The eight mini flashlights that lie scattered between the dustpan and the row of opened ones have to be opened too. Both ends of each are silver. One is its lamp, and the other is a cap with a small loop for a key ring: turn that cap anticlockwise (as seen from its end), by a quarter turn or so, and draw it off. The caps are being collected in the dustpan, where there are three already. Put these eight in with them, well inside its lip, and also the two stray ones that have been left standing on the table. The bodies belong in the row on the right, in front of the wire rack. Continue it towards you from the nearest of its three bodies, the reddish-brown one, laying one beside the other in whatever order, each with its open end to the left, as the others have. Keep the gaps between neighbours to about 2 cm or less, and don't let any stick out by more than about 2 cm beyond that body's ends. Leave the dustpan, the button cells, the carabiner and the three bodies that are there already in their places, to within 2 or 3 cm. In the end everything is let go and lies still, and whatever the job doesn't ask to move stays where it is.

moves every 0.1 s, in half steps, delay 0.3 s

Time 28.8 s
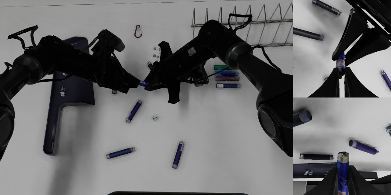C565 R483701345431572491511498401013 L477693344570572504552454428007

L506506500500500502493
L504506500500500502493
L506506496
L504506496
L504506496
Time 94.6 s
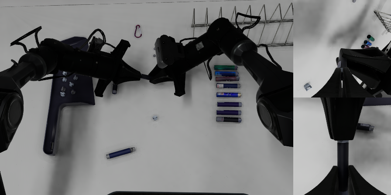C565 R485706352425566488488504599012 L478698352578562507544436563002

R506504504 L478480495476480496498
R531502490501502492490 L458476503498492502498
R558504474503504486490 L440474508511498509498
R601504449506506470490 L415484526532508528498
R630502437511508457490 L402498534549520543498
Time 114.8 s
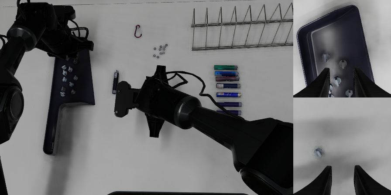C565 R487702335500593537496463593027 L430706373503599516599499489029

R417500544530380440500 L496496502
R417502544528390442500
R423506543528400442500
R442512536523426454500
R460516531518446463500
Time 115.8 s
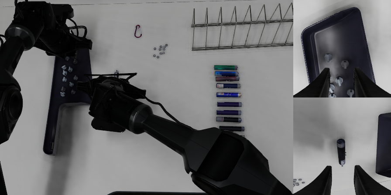C565 R461704348493582557402484510027 L429705373503599517599499489029

R502506504
R502508504
R502508504
R502508502
R502506502
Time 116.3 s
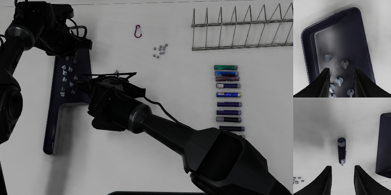C565 R461703348493582557402485510027 L429705373503599517599499489029

R502506504
R502506504
R502508502
R502506502
R502508502
R502506504
R502506504
R502506502
R502506504
R502508504
R502506504
R502506502
R502506504
R502506504
R502508502
R499528512502498498500
R497550520
R496562528504496498500
R494562532
R496546534
R498532534
R500516526504500502473
R503512516502500500473
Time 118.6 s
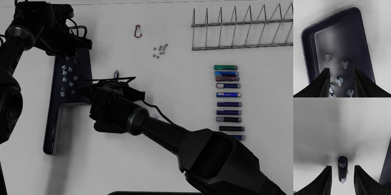C565 R460714350494582557401487508027 L429705373503599517599499489029

R503512510500500500487
R503510508500500500489
R507486508500504502489
R511464507498508506489
R512456507488528529490
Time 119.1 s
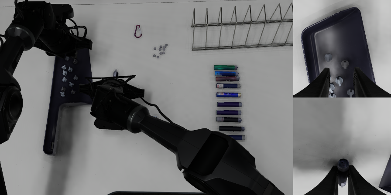C565 R459714353493581558401486507012 L429705373503599517599499489029

R513450509481550553490
R517458509472566568490
R515466509469574574490
R514472507465576574490
R512474507463576575490
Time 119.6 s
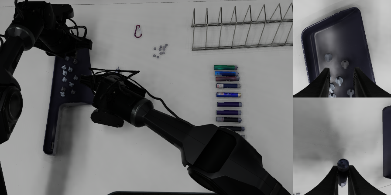C565 R461708353488584553410469530012 L429705373503599517599499489029

R512474507461578573490
R513474509459578573490
R512476507454578569490
R515476509452578569490
R515478509448578566490
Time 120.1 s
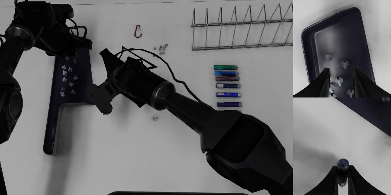C565 R464704353474587542453451574012 L429705373503599517599499489029

R515478509446578564490
R517480511444578562490
R517480511442578560490
R519480511440576556490
R519480513435574554490
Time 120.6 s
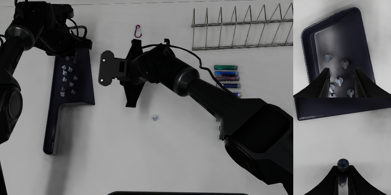C565 R467701352457585529518476596012 L429705373503599517599499489029

R521482513433574552490
R523484509429572551490
R522486507425570547490
R522486505423566547490
R524488504419564545490
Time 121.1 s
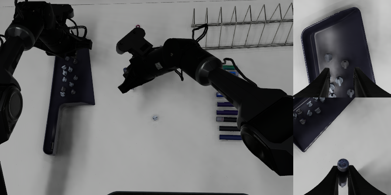C565 R471699353439576520565535567012 L429705373503599517599499489029

R526490504419562543490
R526492504414560540490
R526496502412558540490
R526500500408554538490 L523490482505502490500
R528506500406552536490 L544478467511504479500
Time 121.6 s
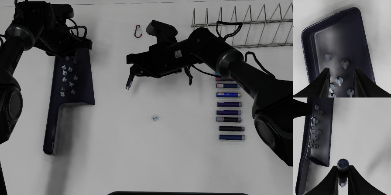C565 R475696354425564513565576504012 L429705373503599517599499489029

R530508500402550534490 L585462446521506453500
R532510500402548534490 L614452434529506428500
R532512500402544532490 L634446427530508408500
R532514500404540532490 L638444429528508400500
R524518498421530525490 L634450439518512405500
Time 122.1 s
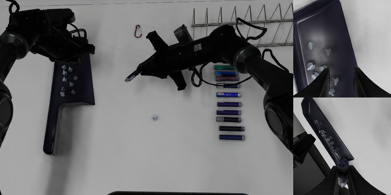C565 R480695354414550507535569437012 L440699364524594523597479485029

R516518499439522520490 L633458447512514411500
R508514497463512512490 L614474462504516434500
R506510498478506507490 L592494474499514454500
R504506498490504503490 L565510488498512476500
R504504500494502502490 L548516493497508488500
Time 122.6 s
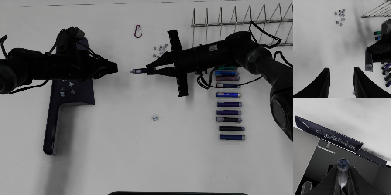C565 R484697354408539504510534407012 L466690352576558529565429473029

R506506502494502502490 L528512498498506494500
R506504502494502502490 L516506501
R506504502494502502490 L510504499
R504504502494502502490 L508504495
R504504502 L506504496
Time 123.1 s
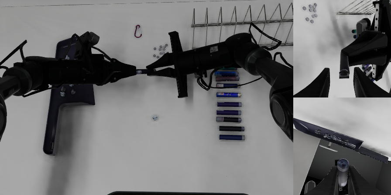C565 R484697353408538504509532406012 L474691351582552524557424470029

R504504502 L508504495
R504504502 L508504495
R504504502 L506506496
R504504502 L508506493
R504502502 L506506494
L506506496
L508504495
